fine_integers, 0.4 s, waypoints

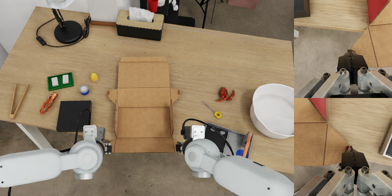R 524 -140 49, 37 6 -93, 15 -99 0, 0. L 472 177 48, 38 5 -93, 15 -99 0, 0. Camera 170 -43 1049, 48 7 -88, 15 -99 0
52393,-14032,4874,-30460,-2340,-5894,0,47237,17657,4801,-30478,-2345,-6013,0

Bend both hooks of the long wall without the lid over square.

52635,-15664,7942,-30557,-2106,-6176,0,47408,19698,8298,-30553,-1622,-6397,0
